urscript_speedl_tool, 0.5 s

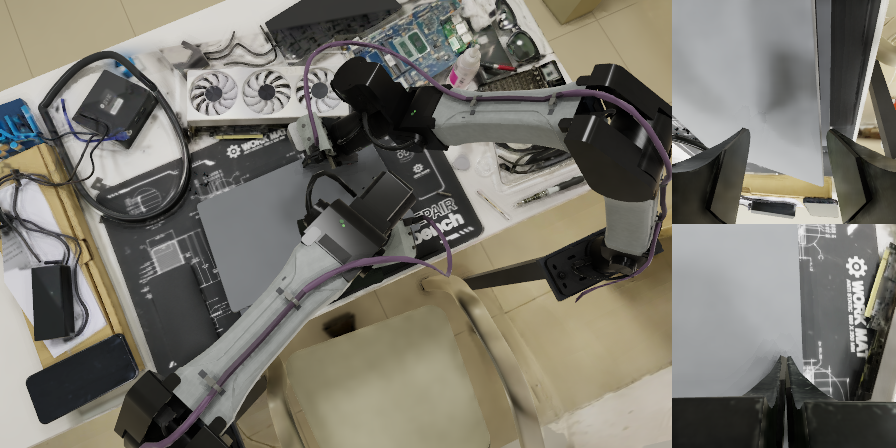R -49 765 257, -82 51 -27, -39 -14 91, 0. L -32 717 84, -6 99 9, 24 10 -96, 63. Camera 812, 0 98 19, 100 0 0

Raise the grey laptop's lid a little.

speedl(in_tool([-0.012, -0.005, 0.008, 0.01, -0.03, 0.02]), a=5) # right
rq_move(255) # right
speedl(in_tool([0.004, 0.019, -0.004, -0.01, 0.01, 0.00]), a=5) # left
rq_move(78) # left
